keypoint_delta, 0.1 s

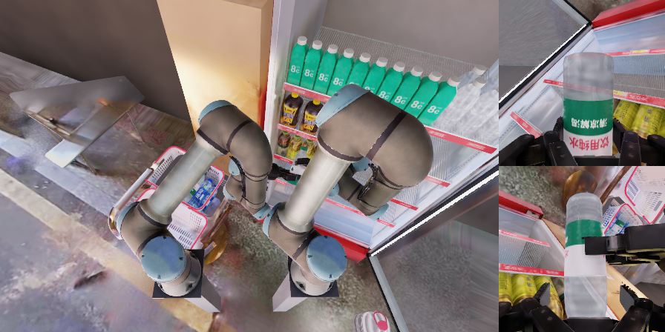R 244 1026 649, -47 77 44, -88 -47 -11, 87. L 209 1075 626, 85 51 16, -46 55 70, 60. Camera 1009, 0 85 53, 100 0 0

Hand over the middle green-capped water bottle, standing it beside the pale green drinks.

R488519512499500499499500499 L500500500518478473482521527
